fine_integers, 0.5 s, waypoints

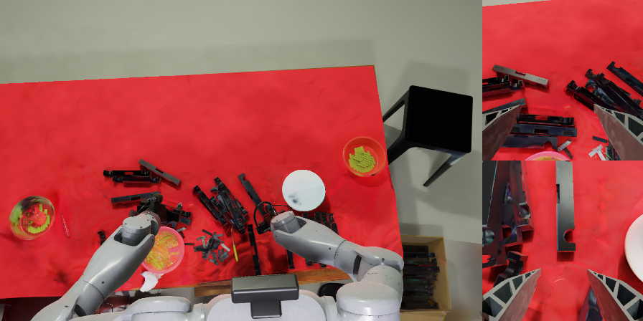R 330 -70 74, 33 15 -93, 43 -91 1, 50. L 375 281 223, 58 -19 -79, -27 -96 4, 83. Camera 49 30 1524, 34 0 -94, -6 -100 -1
33034,-7005,7351,-29456,-6598,-5580,5019,37473,28142,22275,28373,-3724,9587,8260

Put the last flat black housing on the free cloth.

34130,-7038,7454,-29012,-7275,-5679,5040,37474,28141,22275,28373,-3724,9587,8260
